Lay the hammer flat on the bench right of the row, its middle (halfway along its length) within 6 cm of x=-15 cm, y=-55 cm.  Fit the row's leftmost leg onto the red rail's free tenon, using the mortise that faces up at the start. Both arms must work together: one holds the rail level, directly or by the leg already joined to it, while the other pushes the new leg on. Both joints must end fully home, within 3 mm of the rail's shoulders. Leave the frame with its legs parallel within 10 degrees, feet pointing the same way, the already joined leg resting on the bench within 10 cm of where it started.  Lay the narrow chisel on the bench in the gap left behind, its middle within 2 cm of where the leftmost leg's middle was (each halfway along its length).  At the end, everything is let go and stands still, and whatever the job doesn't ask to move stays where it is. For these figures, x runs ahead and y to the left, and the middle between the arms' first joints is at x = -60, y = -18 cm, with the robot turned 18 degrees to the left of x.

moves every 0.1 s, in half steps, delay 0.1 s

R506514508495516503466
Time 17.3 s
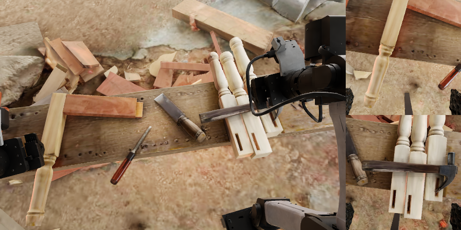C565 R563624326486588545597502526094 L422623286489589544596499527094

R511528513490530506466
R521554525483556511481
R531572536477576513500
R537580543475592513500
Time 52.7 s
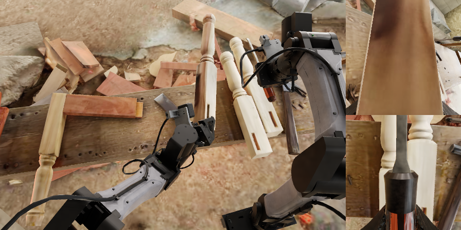C565 R573654351494595530598500518022 L530668324556541572571431485047

R452536487488502497490 L402420527549522573490
R435550481484502496490 L401420529549522573490
R428568475480504496490 L399420529551524573490
R435580471477506493490 L397422530554524572490
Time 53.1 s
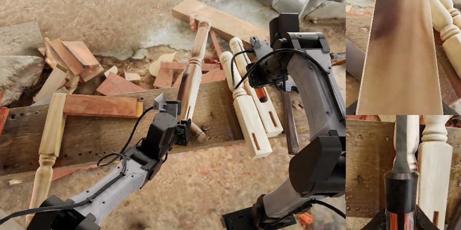C565 R565656350492596527598502521022 L511673326543558569590466472047

R453588473479510491490 L407422528551524563490
R464594478484510490490 L417426522549522556490
R484590482490510492490 L441432515542518542490
R498582489494510490490 L458434513536514531490
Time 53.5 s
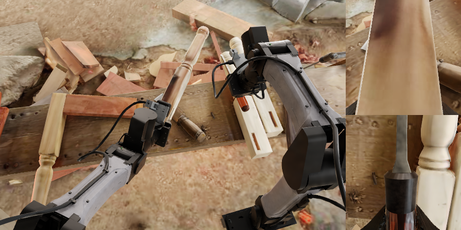C565 R555668347492598518598504521022 L495676328532565569591500458047

R505564495498508491490 L480424516534508514490
R507550497500506492490 L491412521534502504490
R508534494498506491490 L499406524534498495490
R507526489496504491490 L501402525535496491490
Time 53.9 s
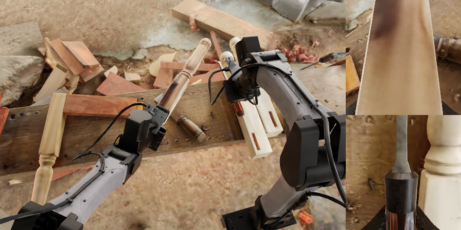C565 R555675347492598518598504520022 L491679327529568567586512451047

R507522487496504491490 L501402525533494489490
R508522483494504490490 L501404525533494489490
R508522481494504490490 L501402525533494489490
R508522481494504490490 L503402525533494489490
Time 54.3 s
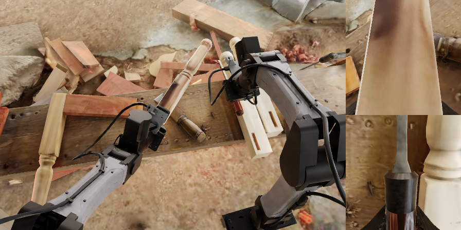C565 R555676348492598520598504519022 L491679327528569567586513451047

R509522479492504490490 L503402525533494489490
R509522479492504490490 L503402525533494489490
R507522479492504492490 L503402525534494487490
R507522479492504492490 L503402525534494487490
R507522479492504492490 L503402525534494487490
R507522479492504492490 L503402525534494487490
R507522479492504492490 L503402525534494487490
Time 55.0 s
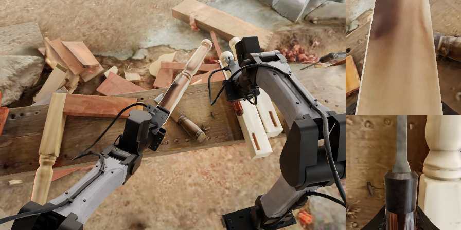C565 R555676348493598520598504519022 L491679327528569567586513451047

R506518481494502492490 L504404526532494487490
R505512487495502493490 L506416526529494488490
R504506493 L507436524523496489490
R503502497 L508454520518498492490
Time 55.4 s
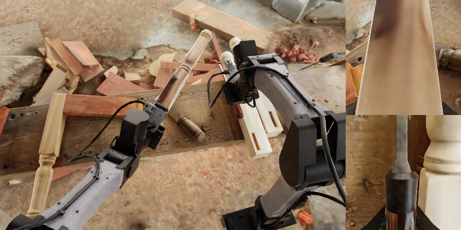C565 R555678346495598517598502518022 L490672327528563572587515453047

R503502497 L508462518516498491490
R503502497 L508462518516498491490
R503502497 L508462518514498491490
R503502497 L508462518516498491490
R501502496 L508462518516498491490
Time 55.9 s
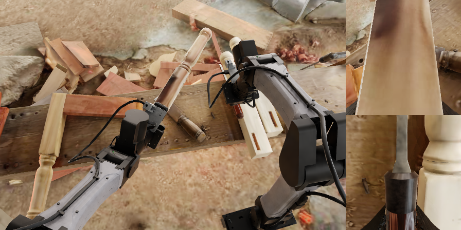C565 R555678346496598517598501517022 L490672328528563573587516453047

R501502496 L508462518516498491490
R501502496 L508462518514498491490
L508460518516498491490
L509462516514498491490
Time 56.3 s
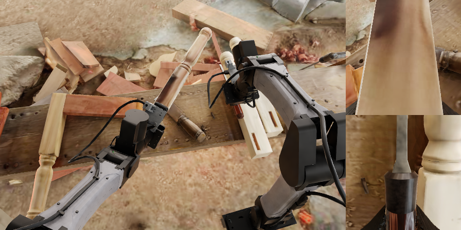C565 R556678346497598517598500517022 L490672328528562573587516453047

L507464516514498493490
L507466516514498493490
L507466516514498493490
R498526498 L507466514512498492490
R497548497 L507466514512498492490
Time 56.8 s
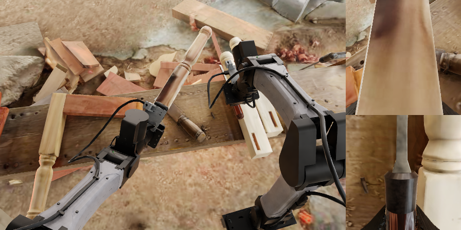C565 R556679346497599517598500517022 L490671328528562573587516453047

R496548501 L507466514512498492490
R495544511 L507468514512498492490
R496534520508500502490 L507468514512498492490
R496532518508500502490 L507466514512498492490
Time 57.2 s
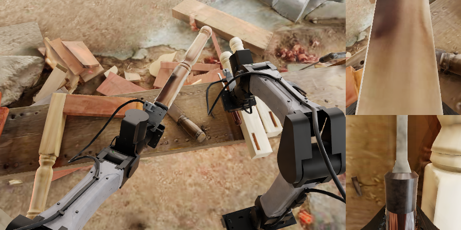C565 R556687344497599513598500518022 L490671328528562573587516453047

R495530515506500501490 L507466514512498492490
R495522515506500501490 L507466514512498492490
R495518515506500501490 L507468514512498492490
R497516514506500501490 L507466514512498492490
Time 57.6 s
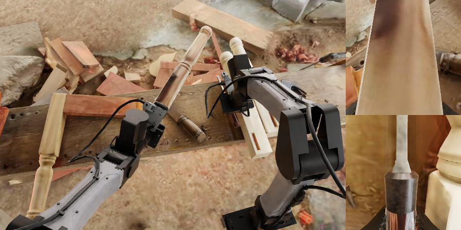C565 R555692344497599514598500518022 L490671328528562574587516453047

R497518512 L507468514512498492490
R498518510 L508470512512498494490
R498516510 L506470512512498494490
R498508510 L506472512510500494490
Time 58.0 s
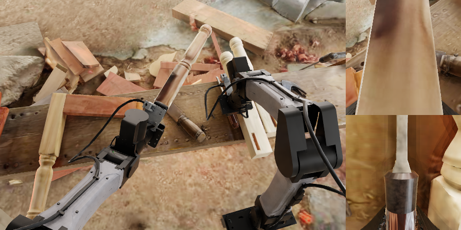C565 R555694344497599515598500518022 L490671329528561574587516454047

R498504510 L508472510510500494490
R498502508 L508472510510500494490
R498502508 L508472510510500494490
R501502506 L508472510510500494490
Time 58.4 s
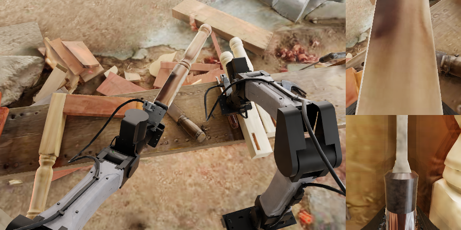C565 R555695345497599515598500518022 L490671329528561574587516454047

R501502506 L508472510510500494490
R499502506 L508474510510500494490
R499502506 L506478508507500495490
R501502506 L505484505505500497490
